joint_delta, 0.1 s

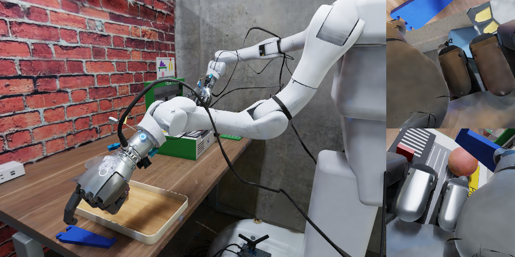R joints 23 -45 -90 -72 134 -56 -19, 595 -20 208, 15 98 -8, 20 5 98, 45, tips -23 -129 249, -21 -184 250, -3 -137 150, 18 -140 143, 34 -152 127. L joints 33 -4 -44 -93 99 42 -27, 481 676 79, 40 2 -92, -27 96 -10, 49, tips -49 137 240, -50 196 239, -19 146 142, 0 150 131, 19 159 122. Camera 42 970 418, 45 -85 -28, -88 -47 0

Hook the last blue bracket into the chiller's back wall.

R500500500500500500500502t500500500i500500500r500500500 L541500497513466451565499i500500500r500500500
